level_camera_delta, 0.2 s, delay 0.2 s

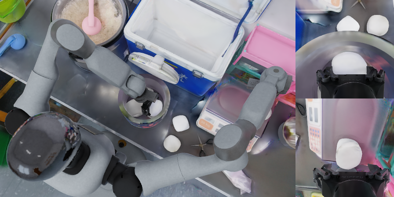R 558 1176 273, 30 95 -12, 38 0 92, 100. L 37 1308 298, 33 94 -12, -45 4 -89, 86. Camera 1397, 0 97 26, 100 0 0

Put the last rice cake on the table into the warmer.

R500500500500500500501 L500506500500500500515
